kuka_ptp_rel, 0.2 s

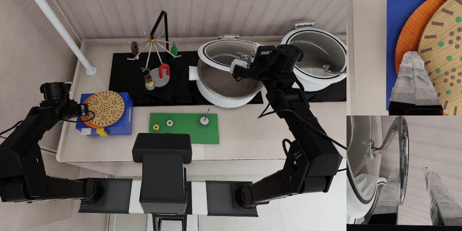R joints 6 91 -84 6 -1 -91, 461 -288 332, 94 9 -34, 34 4 94, 30. L joints 8 84 -57 27 -4 2, 312 368 146, 49 4 -87, 9 -100 0, 0. Camera 9 -31 844, 37 2 -93, 3 -100 -1

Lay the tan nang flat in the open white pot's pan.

R: PTP_REL {A1 0.03, A2 3.76, A3 -9.55, A4 5.08, A5 -0.28, A6 0.09}
R: GRIP(27.9)
L: PTP_REL {A1 -4.88, A2 -0.18, A3 -0.07, A4 0.09, A5 2.99, A6 -3.91}
